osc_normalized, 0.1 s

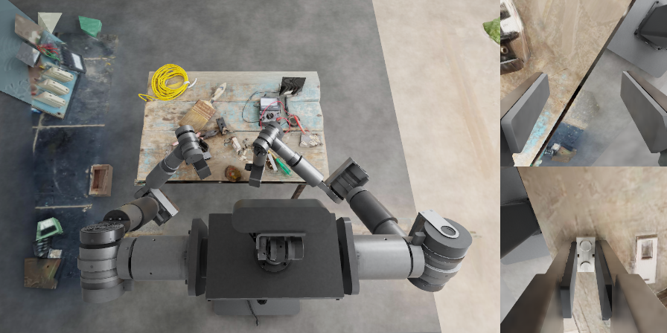R 364 7 12, 0 0 -100, 97 -24 0, 10. L 362 239 108, -1 -1 -100, -86 -50 1, 44. Camera -43 55 1203, 35 -1 -94, 0 -100 1

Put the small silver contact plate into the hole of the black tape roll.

[0.001, 0.001, 0.016, 0.000, 0.000, 0.000, 0.91, 0.000, 0.000, 0.000, 0.000, 0.000, 0.000, -0.12]
